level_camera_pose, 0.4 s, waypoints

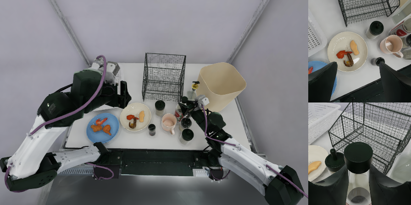R 145 628 376, -54 -6 84, 84 0 54, 27. L -138 477 322, 40 54 74, 91 -14 -39, 67. Camera 837, -1 86 51, 100 1 0
R536657344446494584584500554027 L466619331540554574591486461067

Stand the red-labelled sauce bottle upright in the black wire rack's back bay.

R537652346446497584584500554000 L469624329547552571587487453066
